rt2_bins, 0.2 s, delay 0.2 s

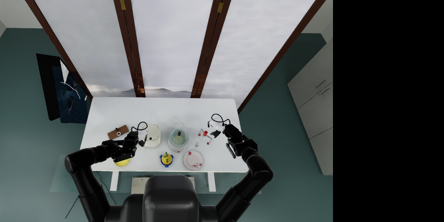R 486 -300 195, -10 49 -87, 98 20 0, 42, tips -53 122 179, -56 183 195, -58 128 143, -77 133 132, -96 140 122. L 404 109 195, -22 -31 -93, 97 -17 -17, 0, tips 39 126 196, 41 163 207, 43 126 150, 65 130 145, 85 133 139. Camera 22 -6 1269, 49 -1 -87, 0 -100 1

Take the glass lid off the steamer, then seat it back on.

0 128 128 128 128 128 128 123 128 128 128 128 128 128 128 128 128 128 128 128 128 128 128 144 87 131 94 127 126 136 128 126 128 128 131 128 128 128 128 128 128 128 128 128 128
